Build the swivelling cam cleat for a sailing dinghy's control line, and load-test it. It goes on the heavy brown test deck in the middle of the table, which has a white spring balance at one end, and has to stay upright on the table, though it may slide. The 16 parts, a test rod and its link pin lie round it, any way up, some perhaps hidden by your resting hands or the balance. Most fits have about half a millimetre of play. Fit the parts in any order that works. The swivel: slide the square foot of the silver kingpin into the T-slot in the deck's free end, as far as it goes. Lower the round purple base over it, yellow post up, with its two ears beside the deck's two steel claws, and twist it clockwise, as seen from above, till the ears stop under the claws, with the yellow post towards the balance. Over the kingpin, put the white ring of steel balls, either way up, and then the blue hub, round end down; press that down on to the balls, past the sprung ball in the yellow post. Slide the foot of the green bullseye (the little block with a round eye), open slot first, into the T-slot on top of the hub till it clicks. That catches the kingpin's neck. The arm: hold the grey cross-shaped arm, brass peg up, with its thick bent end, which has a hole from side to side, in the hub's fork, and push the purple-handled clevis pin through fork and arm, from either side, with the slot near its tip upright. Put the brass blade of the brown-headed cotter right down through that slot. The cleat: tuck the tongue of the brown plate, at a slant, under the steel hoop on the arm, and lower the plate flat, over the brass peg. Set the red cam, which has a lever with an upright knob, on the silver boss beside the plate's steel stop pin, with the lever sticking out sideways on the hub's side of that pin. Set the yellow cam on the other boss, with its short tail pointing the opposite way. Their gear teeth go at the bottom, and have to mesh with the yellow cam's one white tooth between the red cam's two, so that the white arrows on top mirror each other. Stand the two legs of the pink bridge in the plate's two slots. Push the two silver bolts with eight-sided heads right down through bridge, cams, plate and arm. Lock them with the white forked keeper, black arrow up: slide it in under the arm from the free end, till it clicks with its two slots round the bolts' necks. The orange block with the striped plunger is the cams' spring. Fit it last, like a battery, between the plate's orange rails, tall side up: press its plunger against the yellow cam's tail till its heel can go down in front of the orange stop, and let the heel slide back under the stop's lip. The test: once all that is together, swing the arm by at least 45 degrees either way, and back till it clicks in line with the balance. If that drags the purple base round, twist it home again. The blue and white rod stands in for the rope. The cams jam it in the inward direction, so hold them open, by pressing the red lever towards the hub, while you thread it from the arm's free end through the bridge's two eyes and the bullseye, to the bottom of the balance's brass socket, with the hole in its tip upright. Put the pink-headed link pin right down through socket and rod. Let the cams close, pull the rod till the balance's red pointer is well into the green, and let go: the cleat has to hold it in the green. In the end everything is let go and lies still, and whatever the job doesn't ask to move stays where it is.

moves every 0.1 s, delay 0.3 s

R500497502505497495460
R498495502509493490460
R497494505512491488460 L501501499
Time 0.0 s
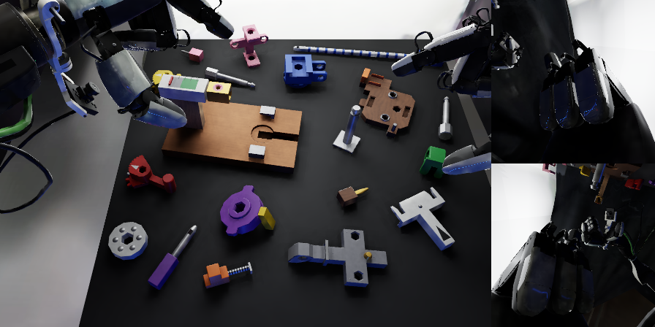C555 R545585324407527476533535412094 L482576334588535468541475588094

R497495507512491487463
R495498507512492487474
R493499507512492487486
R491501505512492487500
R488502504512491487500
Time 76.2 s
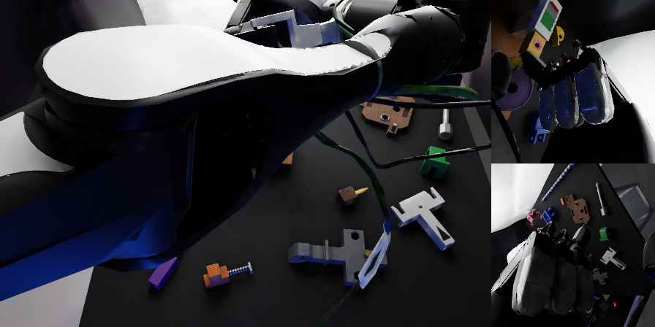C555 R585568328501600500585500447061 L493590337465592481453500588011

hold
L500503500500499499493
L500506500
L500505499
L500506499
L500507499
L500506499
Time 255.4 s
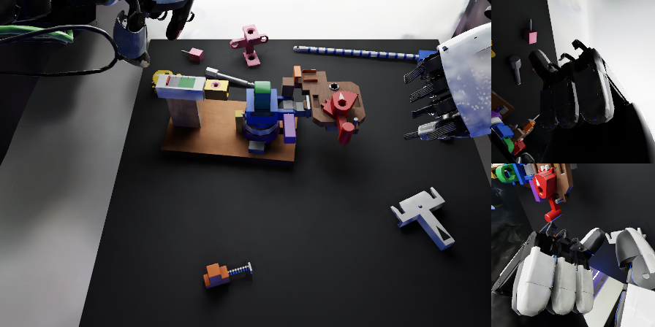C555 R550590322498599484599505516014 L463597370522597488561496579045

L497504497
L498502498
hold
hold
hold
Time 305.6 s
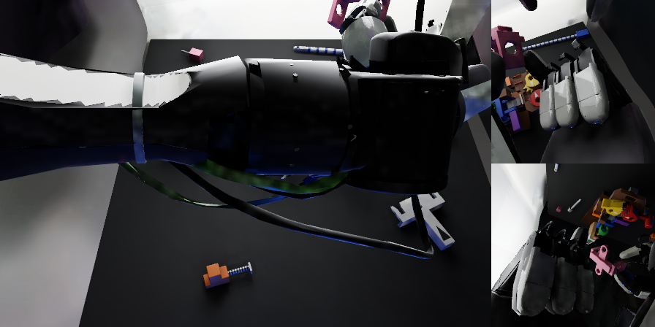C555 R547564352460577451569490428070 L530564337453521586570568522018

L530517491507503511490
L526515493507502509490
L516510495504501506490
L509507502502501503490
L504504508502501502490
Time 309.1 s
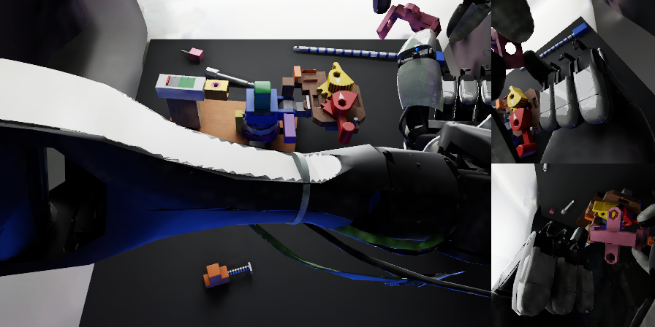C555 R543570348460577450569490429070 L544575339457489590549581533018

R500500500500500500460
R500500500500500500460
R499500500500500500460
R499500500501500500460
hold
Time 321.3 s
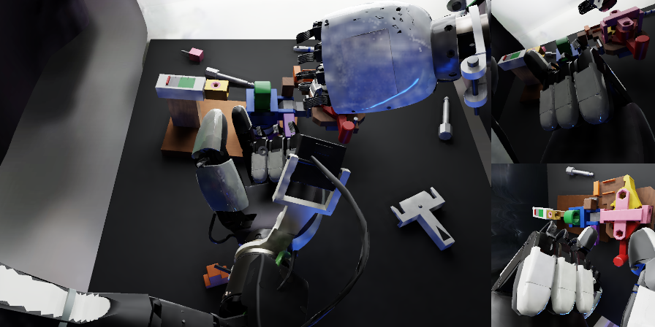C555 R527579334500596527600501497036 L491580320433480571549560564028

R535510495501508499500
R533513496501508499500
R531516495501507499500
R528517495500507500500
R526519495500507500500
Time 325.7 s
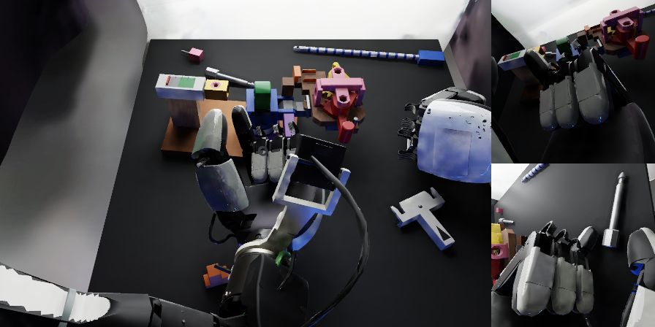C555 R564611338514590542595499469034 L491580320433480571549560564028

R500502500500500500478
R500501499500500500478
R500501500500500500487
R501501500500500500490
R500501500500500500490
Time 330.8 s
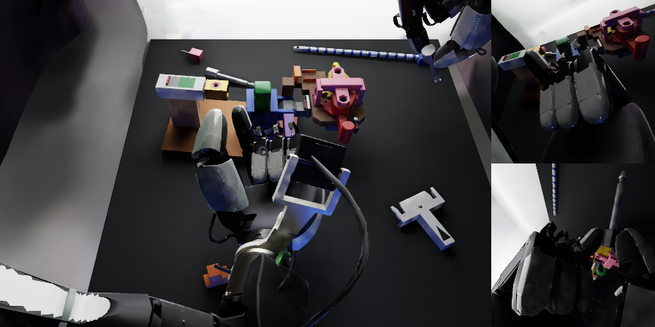C555 R550582346461586467550490414015 L491580320433480571549560564028

R467463487492492516490
R468462486493492515490
R471465486494491515490
R473469485495490515490
R479490488496492512490
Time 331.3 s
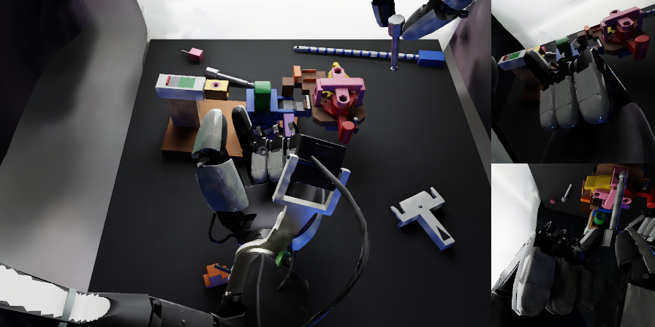C555 R534566340444567451561493421015 L491580320433480571549560564028

R484509492497494508490
R492514495497497503490
R497514497
R498513499
R498514499
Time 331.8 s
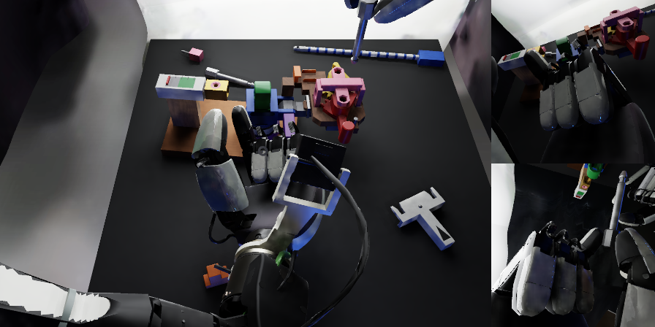C555 R525561335440553440571501430015 L491580320433480571549560564028

R499513499
R499510500
R499509500499501501490
R498509500
R499510499
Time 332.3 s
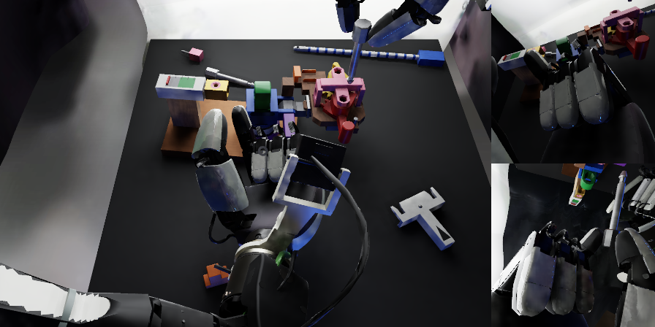C555 R525565334440552439572501430015 L491580320433480571549560564028

R499509499
R499505499
R498502500
hold
hold
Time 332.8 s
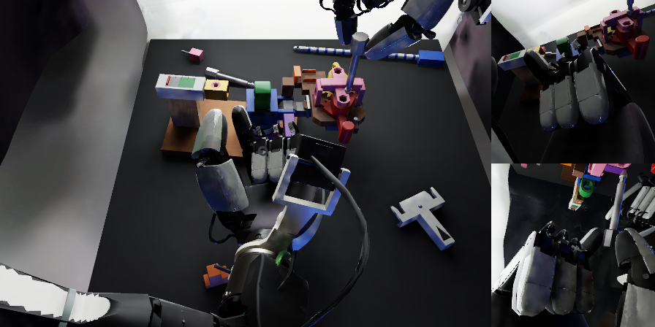C555 R525569334439552440571501430015 L491580320433480571549560564028

hold
R499504500
R499508500500500501490
R500507500
R500506500
R499505501
R499505500
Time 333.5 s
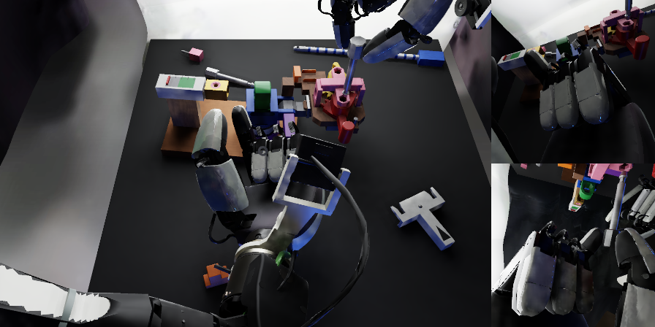C555 R525570334439551440571502430015 L491580320433480571549560564028

R499506499
R499506499
R499506500
R499504500
R500502500
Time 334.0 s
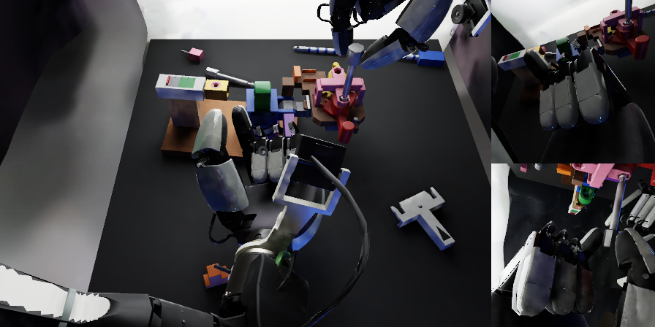C555 R525573334439551440571502430015 L491580320433480571549560564028

hold
hold
R500505500
R500510499
R500512499499500501490
R499513499
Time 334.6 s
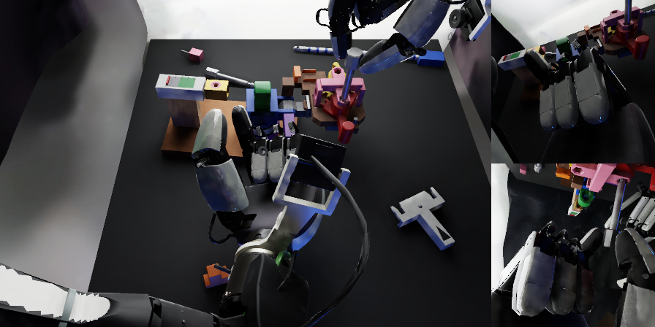C555 R524574335439551440571502430015 L491580320433480571549560564028

R500513499
R499512499
R499512499
R499512499
R499512499
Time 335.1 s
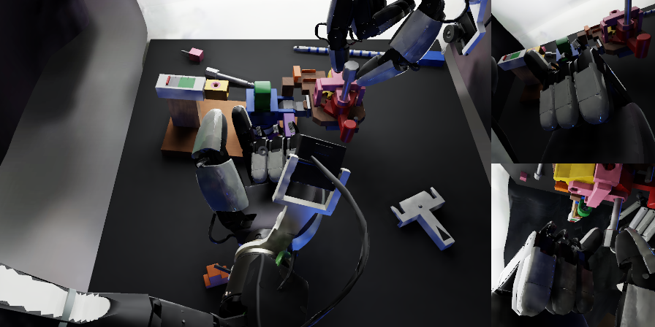C555 R525579335438550440570503429015 L491580320433480571549560564028

R499510499
R499508499
R500507499
R500507499
R500508499
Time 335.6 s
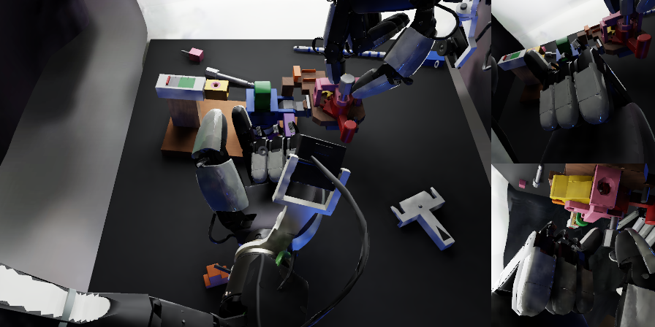C555 R524584335438550440570502429015 L491580320433480571549560564028

R500508499
R499506499
R499505498
R499505498
R499504498
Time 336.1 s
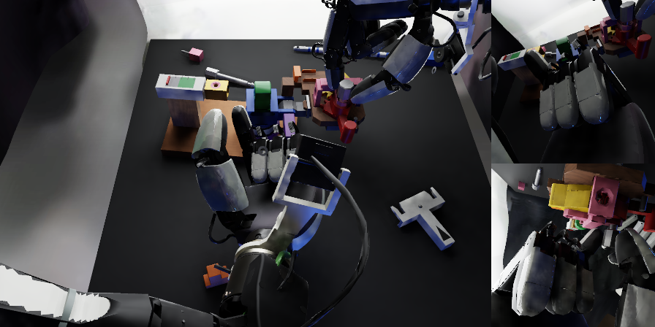C555 R524586335437549440570503429014 L491580320433480571549560564029

R499504498
R499505498
R499504499
R500504499
R500504499
R500503499
R500503499
R500503499
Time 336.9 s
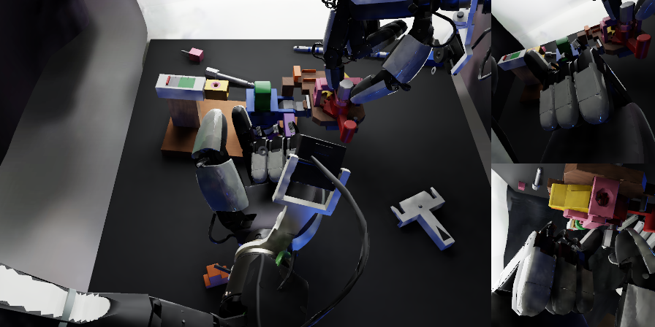C555 R524586335437549440570503429014 L491580320433480571549560564029

R500503499
R500502499
R500502499
R500502499
R500502499
R500502499
R500502499
R501500500
R501498501
R501498501500500500516
R502498501500500500516
R502498501500500500512
R501498501500500500508
R501499501501500500506
R501499501501500500506
R501499501500500500505
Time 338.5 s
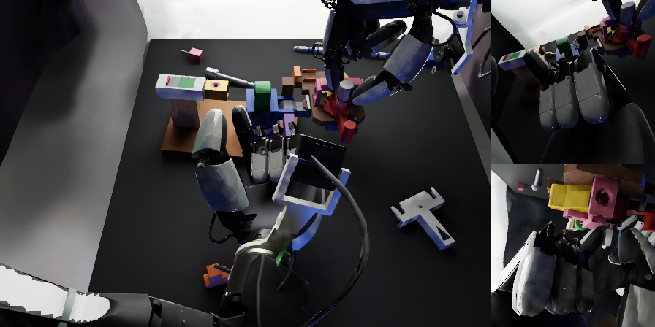C555 R525586335437549439570502429018 L491580320433480571549560564029

R501495501500500500505
R501492501500500500505
R501479501500500501505
R501466501500501501505
R500470502501501503505
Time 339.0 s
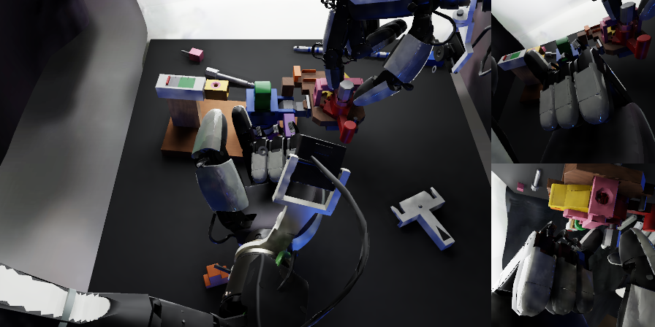C555 R525585335439550439571501430019 L491580320433480571549560564029

R502480505502502503505
R504490503
R503492502
R501491501499501503500
R501491501499501503500
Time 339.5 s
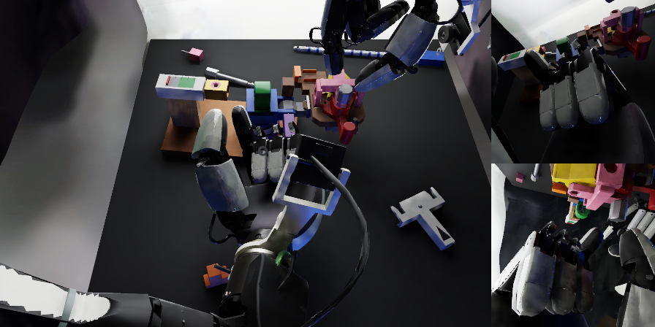C555 R524580335440552439572501430020 L491580320433480571549560564029

R501493502
R501496501
hold
hold
hold
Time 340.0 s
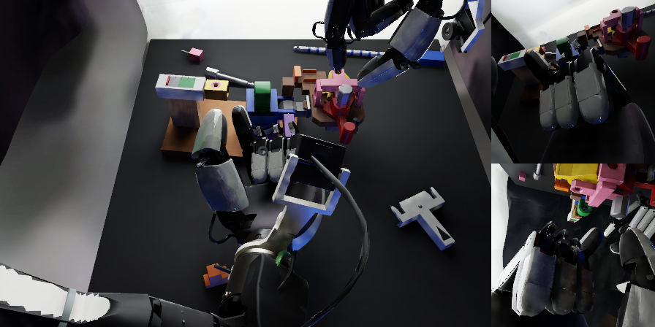C555 R524578335439551439571502429020 L491580320433480571549560564029

hold
L504485504503502499500
L509470509507504499500
L510454515512506500500
L511445518515508501500
L508446518517509502500
L506448517518508502500
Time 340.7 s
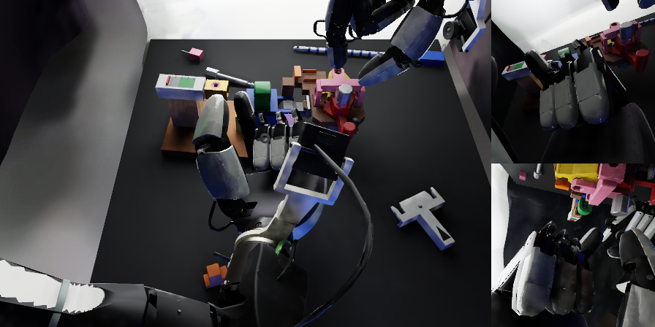C555 R524578335438550439571502429020 L492574323435475572551556565029

L506453513517507504500
L508455511517507505500
L507459508517506506500
L507461507517506507500
L506464505517506508500
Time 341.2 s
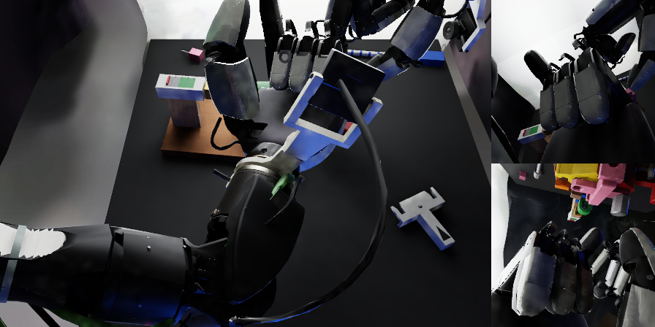C555 R524578335438550439571502429020 L498550329448453571559540570029

L506466503517505509500
L506469501517504510500
L507472500516503510500
L507475500516503511500
L507477499516503511500
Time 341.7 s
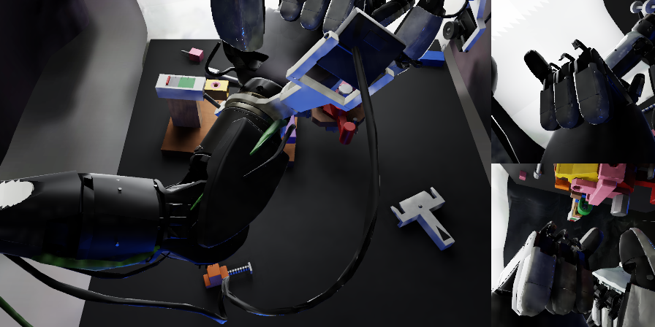C555 R524578335438550439571502429020 L504531330465426557563526573029

L506481499516502512500
L506484499515501512500
L506487499515501512500
L507488498515501512500
L507492499515500513500
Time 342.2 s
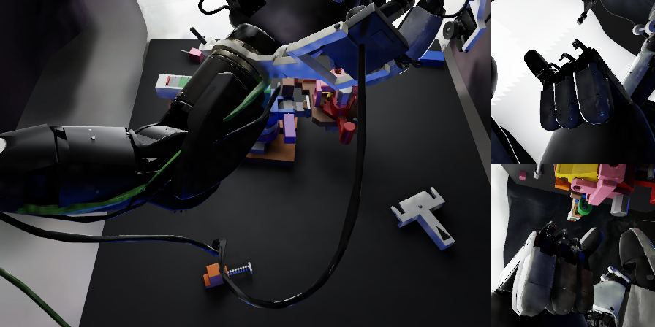C555 R524578335438550439571502429020 L508522329484408536563518576029

L506494500514499513500
L505497501514499514500
L505499501514499514500
L505502503513498514500
L505504504513498514500
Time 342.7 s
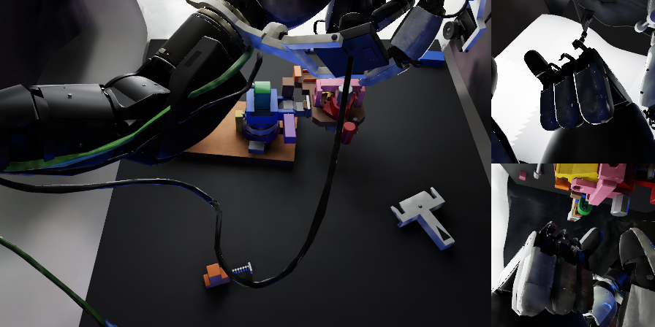C555 R524578335438550439571502429020 L512518327505401512561513578029

L504506505513498514500
L503508506513497514500
L503511507513497514500
L503512508512497515500
L502514510512496515500
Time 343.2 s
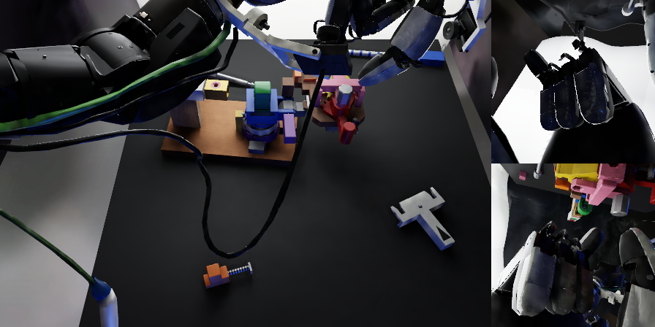C555 R524578335438550439571502429020 L515521327527404492557509582029

L501514511512496515500
L499516512511496515500
L498517513511496515500
L498519514511496515500
L497520516511496515500
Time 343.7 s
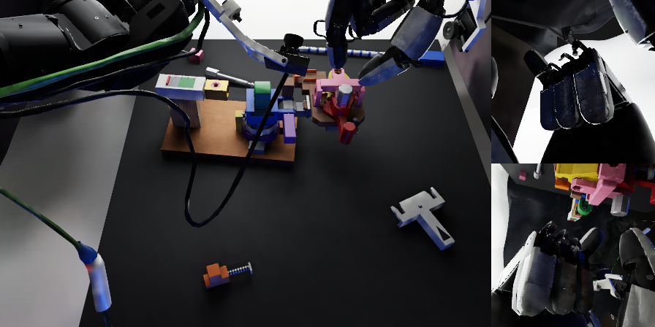C555 R524578335438550439571502429020 L516528331552418475550505586029

L496521517510496515500
L495522517510496516500
L493523518510496516500
L492523519510496516500
L491524520510496516500
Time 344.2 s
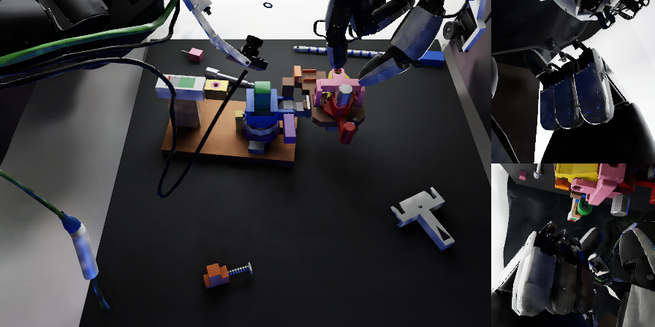C555 R524578335438550439571502429020 L514540338575443465543501590029

L490524521510496516500
L488525521509496516500
L487525521509496516500
L485525522509496516500
L484525522508496516500
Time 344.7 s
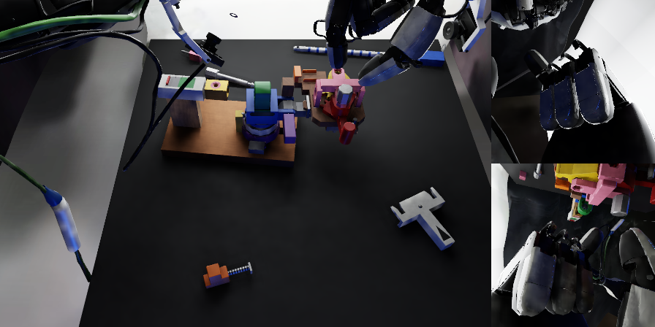C555 R524578335438550439571502429020 L509551346588470463538498593029

L491515514505498510500
L490515513504498510500
L487519516506498513500
L490515513505498510500
L488515514505498510500
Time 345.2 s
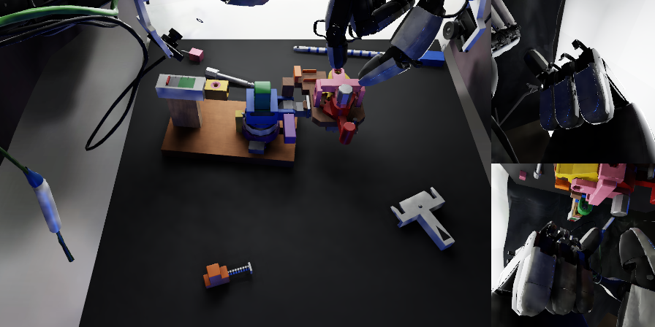C555 R524578335438550439571502429020 L502563355594497466533495594029

L485519515505499513500
L489515512504499511500
L487515512504498511500
L485519513505499513500
L487517511504499511500
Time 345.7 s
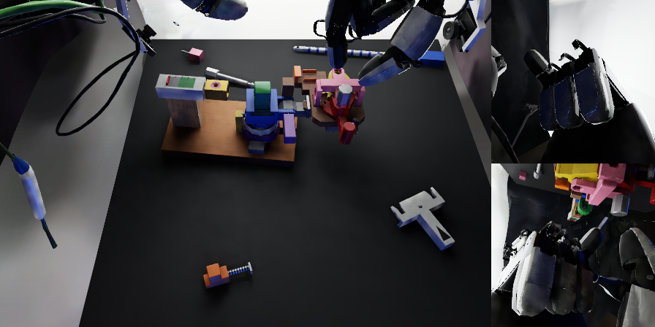C555 R524578335438550439571502429020 L495572362593520470532494595029

L485518512504499511500
L483522512504499514500
L487517509503499511500
L487518509503500511500
L483523510503501515500
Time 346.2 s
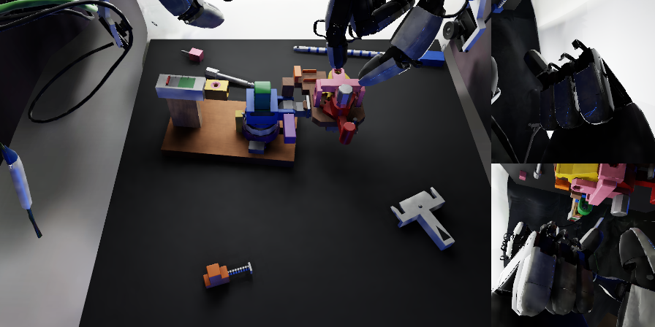C555 R524578335438550439571502429020 L487580367588540474531493595029

L487519507502500512500
L490519506502500510500
L491520505502501511500
L491522504501501512500
L496513502500501507500
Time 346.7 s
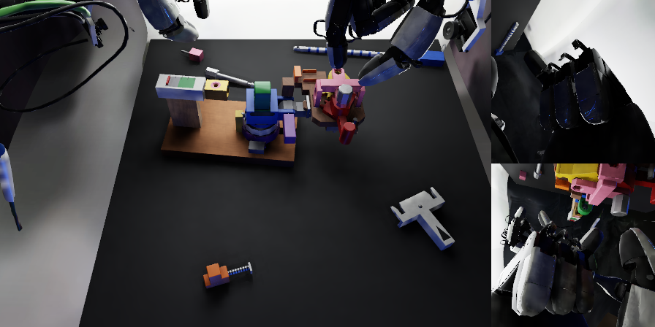C555 R524578335438550439571502429020 L478589372578559478531494595029

L501511501500501504500
L502512501501501504500
L502514500500502505500
L503512500500501504500
L503510500500501503500
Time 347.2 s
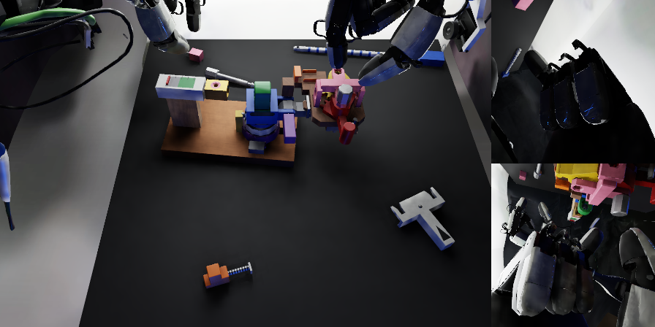C555 R524578335438550439571502429020 L474596374568570479533497594029

L503509499500501503500
L502509500500501503500
L503509500500501503500
L503508500
L504505499
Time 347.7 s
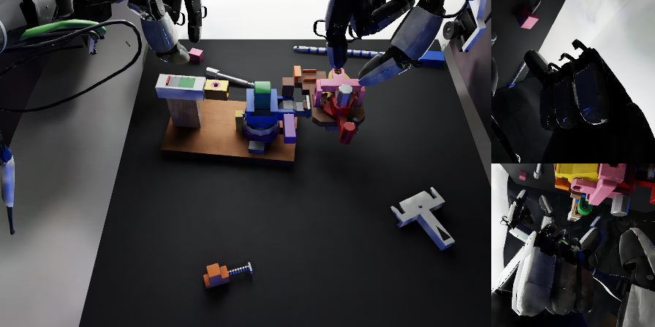C555 R524578335438550439571502429020 L473601374563574478534499594029

L504502499
L503501499
L503500499
L502500499
hold
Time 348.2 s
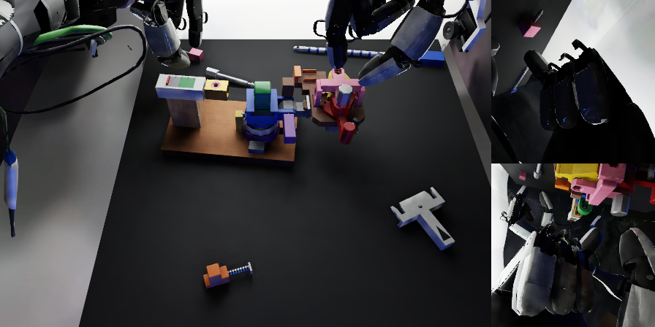C555 R524578335438550439571502429020 L473603374562576478534499594029

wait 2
L506506498
L511511496
L514514494
L513512494
L508507497
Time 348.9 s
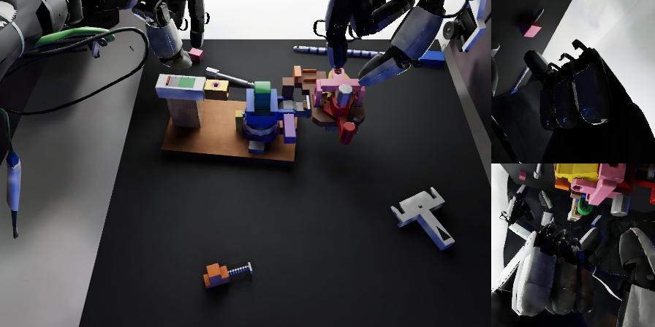C555 R524578335438550439571502429020 L474604374562576479534499594029

L506506498
L505506498
L507507497
L506507498
L506507498
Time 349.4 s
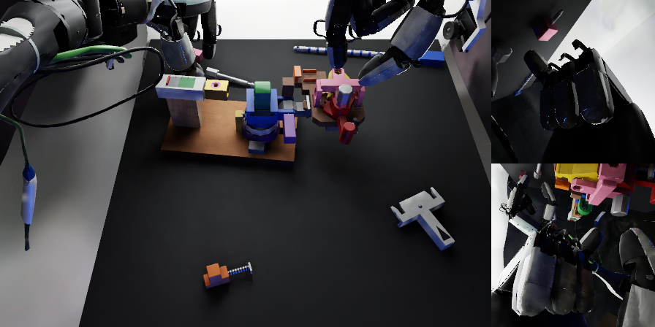C555 R524578335438550439571502429020 L478608372562576478534499594029

L507508498
L504506499500500500490
L502503499500500500490
L502501499500500500473
L501501500500500500476
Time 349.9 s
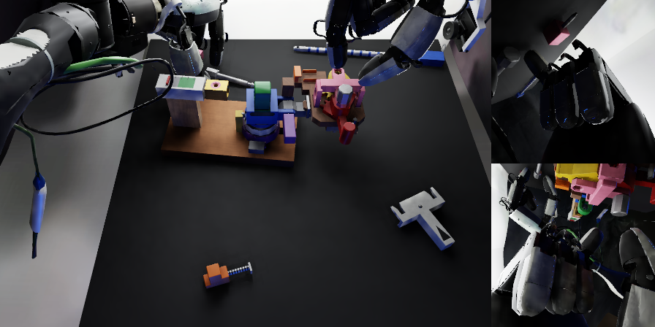C555 R524578335438550439571502429020 L481611372562576478534499594029

L500501500500500500487
L500500500500500500490
L501500499500500500490
L500500500500500500490
hold
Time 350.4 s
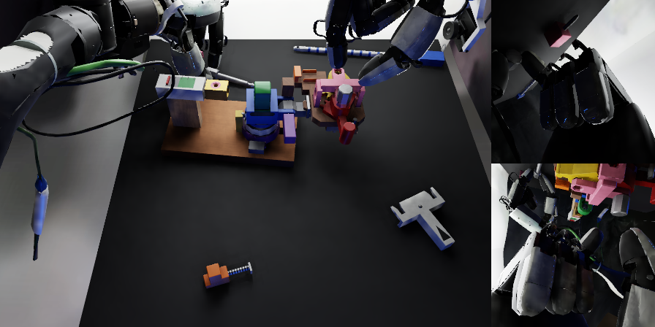C555 R524578335438550439571502429020 L481611372561576478534499594013

hold
hold
hold
L501495500
L502489500
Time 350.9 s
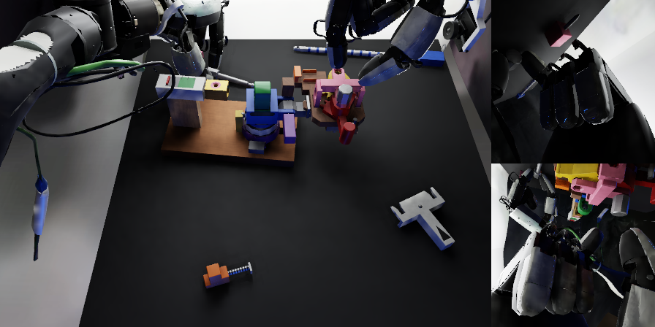C555 R524578335438550439571502429020 L481611372562576478534499594013

L500479500
L499468501
L497475503
L495487503
L496496502
L498499500
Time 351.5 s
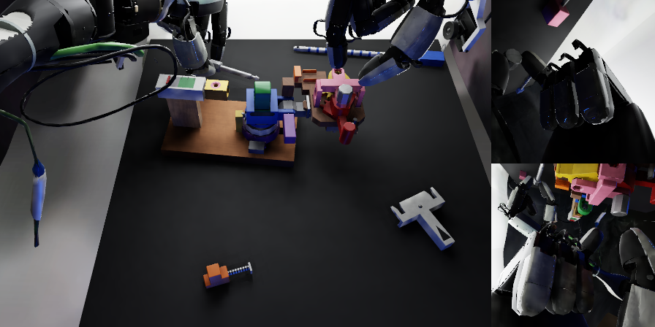C555 R524578335438550439571502429020 L482605371561576477535500594013

hold
hold
hold
hold
hold
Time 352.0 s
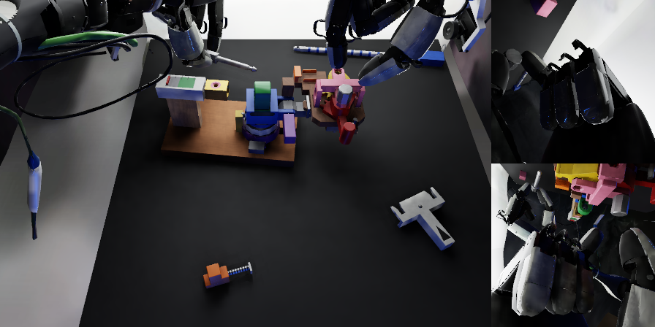C555 R524578335438550439571502429020 L481603371561576478534499594013

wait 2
R505492506498502497500 L502486499503503503490
R510484511496504494500 L504471498507506505490
R518478522497506492500 L509461496512508506490
R524476527497507490500 L511461494514509507490
R526476529496508489500 L513467490513510507490
R524476529496508489500 L515470489513511507490
R518483524496507490500 L517474489513511508490
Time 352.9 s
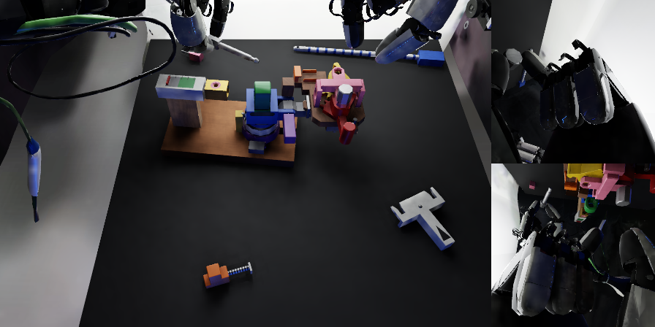C555 R530572339438551440565491425020 L483594370553583482542493590013

R511489519496506491500 L518477488513510507490
R502495510497502494500 L519480488513510507490
R497498503 L520482486511510506490
R495499500 L519483487511509506490
R497500499 L518485489511509506490
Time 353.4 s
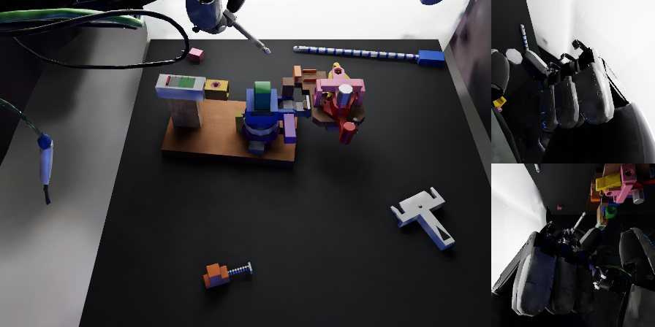C555 R541564350439556444552475418020 L490582366536593495561481577013

R499500500 L518487488510509505490
L518488488510509505490
L519489487511509506490
L520490487512509506490
L522490486511510506490
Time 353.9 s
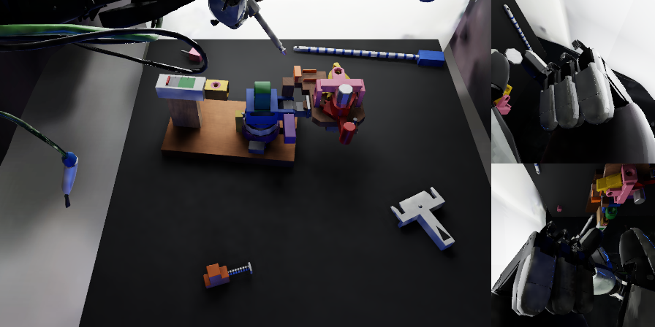C555 R540564351440556443552474419020 L498575362523597510575476561013

L522492485511510506490
L522491486512511507490
L522494485511511507490
L521494486513511508490
L522495486513511508490
